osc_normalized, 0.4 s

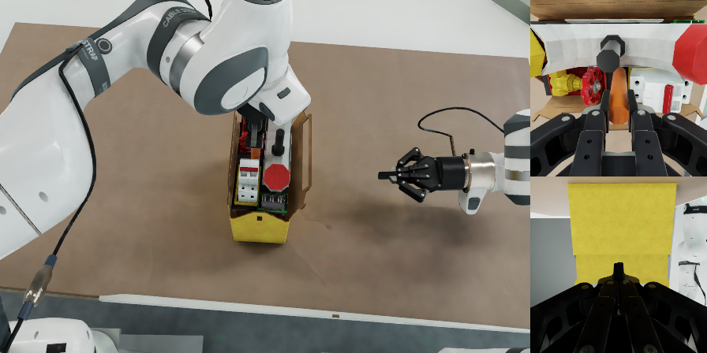R 423 -250 142, -2 98 -19, -100 -2 0, 0. L 407 36 292, -1 1 -100, -100 0 1, 19. Camera 8 1 965, 43 2 -90, 7 -100 2

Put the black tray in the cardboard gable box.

[0.000, 0.000, 0.000, 0.000, 0.000, 0.000, 1.00, -0.010, 0.001, -0.136, 0.000, 0.000, 0.000, 1.00]
